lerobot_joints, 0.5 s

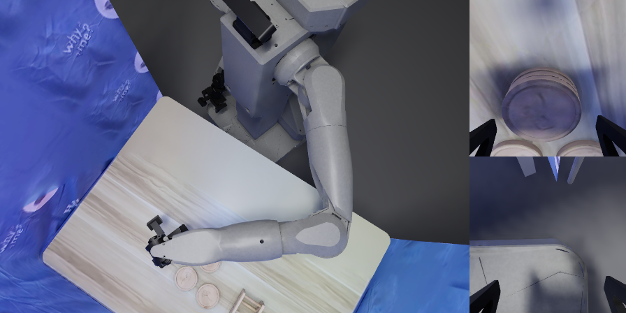R joints 53 -8 7 119 -13 -42 -13, 156 -195 -403, 38 1 -93, 0 -100 -1, 89. L joints 94 54 -95 -88 2 32 89, 644 296 52, -1 0 -100, -100 2 1, 89. Torso joints -590. Base. Camera 450 367 1091, -14 -17 -97, -78 63 0
{"right_j1.pos": 52.8, "right_j2.pos": -8.1, "right_j3.pos": 6.9, "right_j4.pos": 118.6, "right_j5.pos": -13.1, "right_j6.pos": -41.8, "right_j7.pos": -13.2, "right_grip.pos": 99, "left_j1.pos": 93.8, "left_j2.pos": 54.2, "left_j3.pos": -94.6, "left_j4.pos": -87.8, "left_j5.pos": 2.3, "left_j6.pos": 32.2, "left_j7.pos": 88.8, "left_grip.pos": 98, "t1.pos": -590.0, "forward.pos": 0.0, "left.pos": 0.0, "turn_left.pos": 0.0}

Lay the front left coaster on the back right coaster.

{"right_j1.pos": 52.8, "right_j2.pos": -8.1, "right_j3.pos": 6.9, "right_j4.pos": 118.6, "right_j5.pos": -13.1, "right_j6.pos": -41.8, "right_j7.pos": -13.2, "right_grip.pos": 99, "left_j1.pos": 94.7, "left_j2.pos": 61.5, "left_j3.pos": -94.4, "left_j4.pos": -91.2, "left_j5.pos": 1.9, "left_j6.pos": 13.0, "left_j7.pos": 89.7, "left_grip.pos": 100, "t1.pos": -590.0, "forward.pos": 0.0, "left.pos": 0.0, "turn_left.pos": 0.0}
